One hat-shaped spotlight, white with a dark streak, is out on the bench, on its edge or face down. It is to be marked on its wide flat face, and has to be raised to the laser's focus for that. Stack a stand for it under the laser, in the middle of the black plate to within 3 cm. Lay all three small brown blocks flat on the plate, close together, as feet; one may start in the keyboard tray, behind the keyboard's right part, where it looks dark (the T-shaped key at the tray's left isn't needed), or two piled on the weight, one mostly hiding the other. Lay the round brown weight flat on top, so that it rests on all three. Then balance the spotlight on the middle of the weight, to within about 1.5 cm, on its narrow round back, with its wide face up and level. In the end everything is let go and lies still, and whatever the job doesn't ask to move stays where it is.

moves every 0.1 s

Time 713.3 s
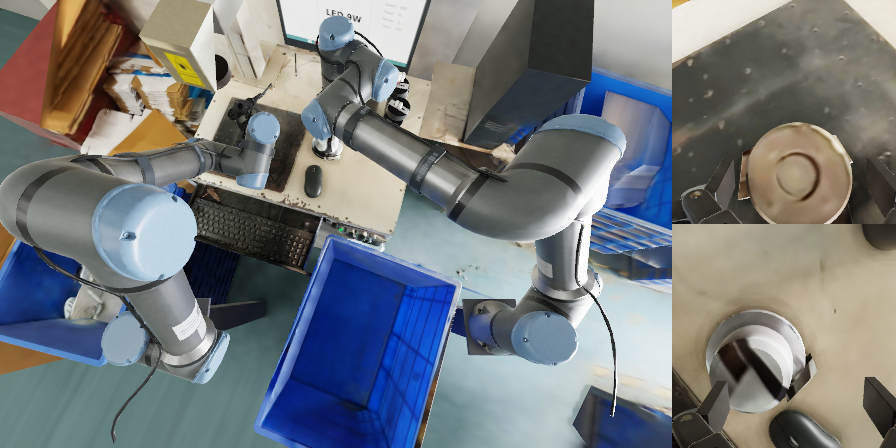C577 R500694368502600491571493430087 L427713377464582545577500563087

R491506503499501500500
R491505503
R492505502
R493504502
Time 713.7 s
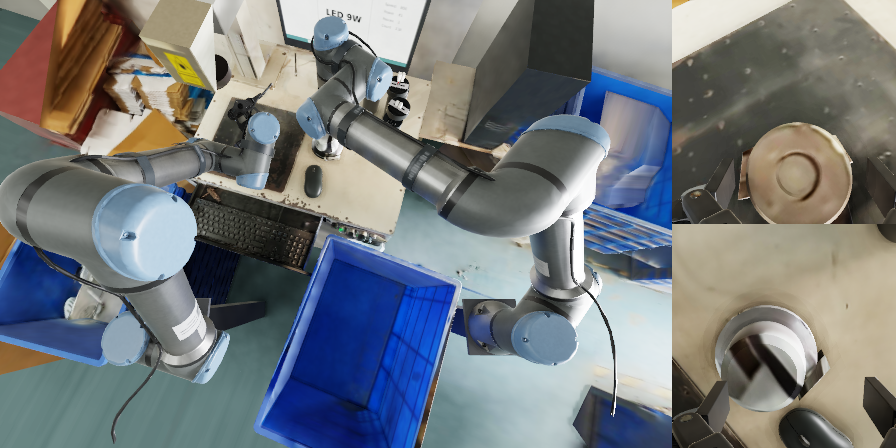C577 R498695370502600491571492430087 L427713377464582545577500563087

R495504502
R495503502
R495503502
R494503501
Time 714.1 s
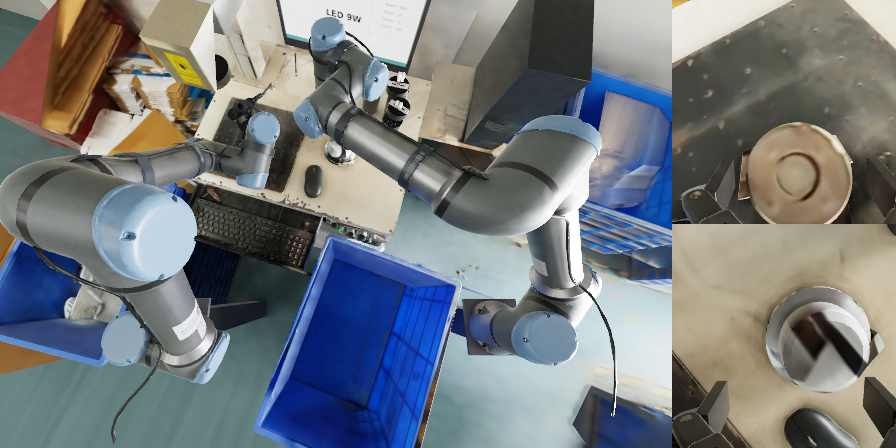C577 R496697370502600491571492430087 L427713377464582545577500563087

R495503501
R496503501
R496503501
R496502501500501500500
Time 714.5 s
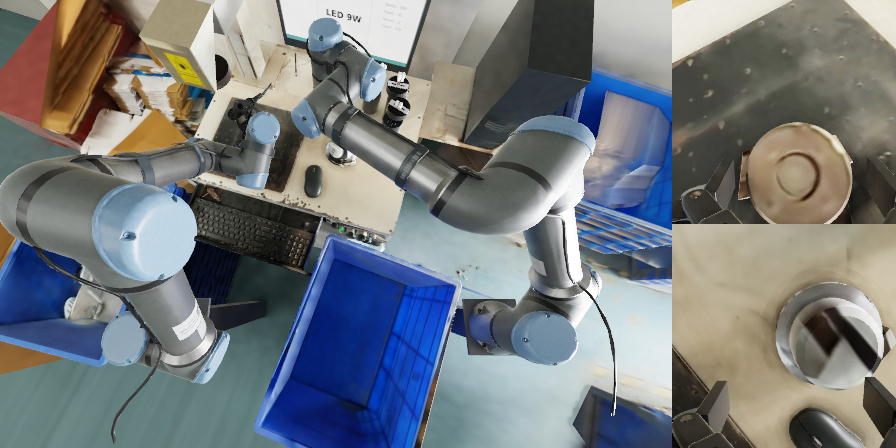C577 R495697371502600491571492430087 L427713377464582545577500563087

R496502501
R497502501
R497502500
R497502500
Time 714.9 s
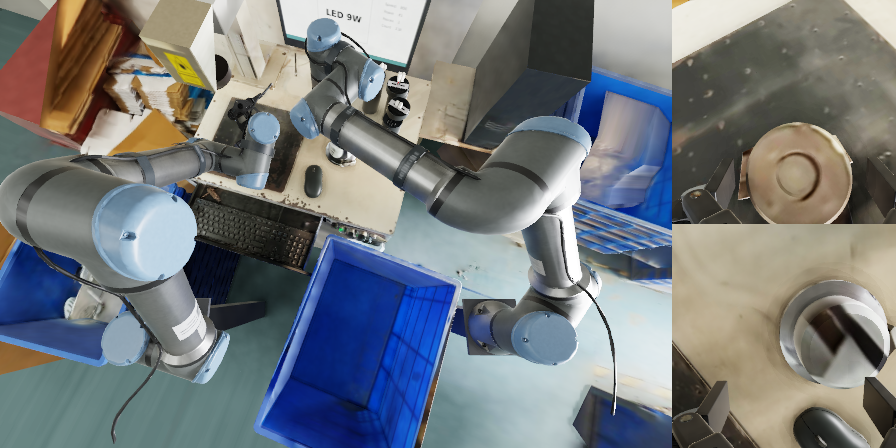C577 R494698371501600491570492429087 L427713377464582545577500563087

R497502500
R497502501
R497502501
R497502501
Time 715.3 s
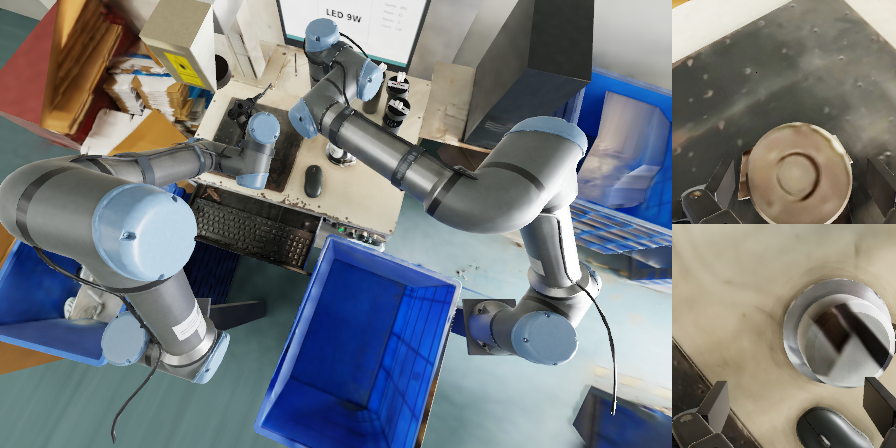C577 R493698372501600491570492429087 L427713377464582545577500563087

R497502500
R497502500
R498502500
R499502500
